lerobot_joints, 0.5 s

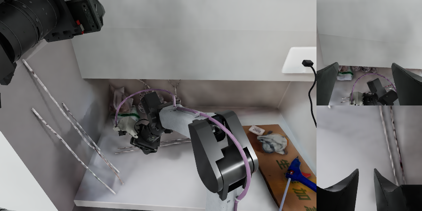R joints 27 100 70 -37 -22 -57, 327 31 84, 16 50 -85, 99 -7 14, 24. L joints -13 72 134 -59 -6 -12, 238 131 602, 99 -12 6, -13 -97 21, 87. Camera -163 -23 720, 76 1 -65, 1 -100 0
{"right_j1.pos": 26.6, "right_j2.pos": 100.1, "right_j3.pos": 69.7, "right_j4.pos": -36.8, "right_j5.pos": -21.8, "right_j6.pos": -56.7, "right_grip.pos": 27, "left_j1.pos": -13.5, "left_j2.pos": 71.7, "left_j3.pos": 134.2, "left_j4.pos": -59.0, "left_j5.pos": -6.4, "left_j6.pos": -11.5, "left_grip.pos": 100}

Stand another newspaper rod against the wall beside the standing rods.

{"right_j1.pos": 21.8, "right_j2.pos": 113.3, "right_j3.pos": 82.7, "right_j4.pos": -49.7, "right_j5.pos": -12.2, "right_j6.pos": -73.5, "right_grip.pos": 28, "left_j1.pos": -13.5, "left_j2.pos": 71.7, "left_j3.pos": 134.2, "left_j4.pos": -59.0, "left_j5.pos": -6.4, "left_j6.pos": -11.5, "left_grip.pos": 100}
